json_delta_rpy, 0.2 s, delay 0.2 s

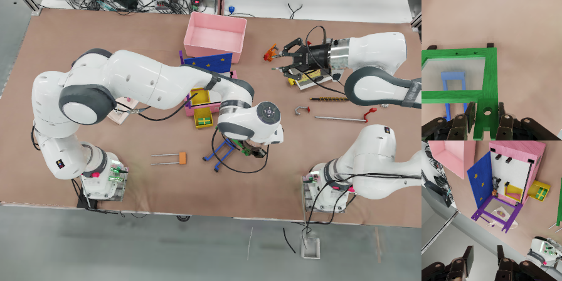R 321 -196 427, 21 83 -51, -82 -14 -56, 32. L 65 -137 186, -1 0 -100, -65 -76 0, 30. Camera -207 10 1090, 32 1 -95, 5 -100 1

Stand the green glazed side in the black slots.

{"left": {"position": {"x": 6.2, "y": 4.7, "z": 9.0}, "rotation": {"roll": 1.4, "pitch": 2.3, "yaw": 5.6}, "grip": 0.00}}
